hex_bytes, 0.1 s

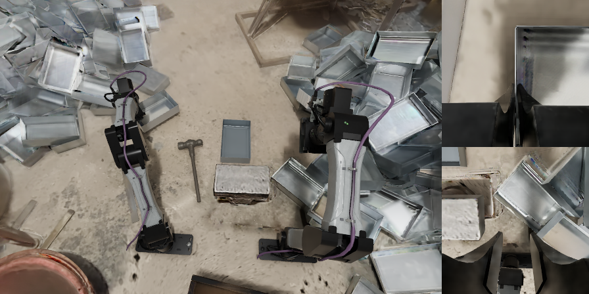R 269 636 384, 2 87 48, 100 1 -6, 34. L -393 870 675, -32 86 40, 77 -1 64, 2. Camera 919, 0 85 53, 100 0 0

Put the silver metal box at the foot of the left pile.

8008008008008008009A67F17FA80D8087F07FEFFF
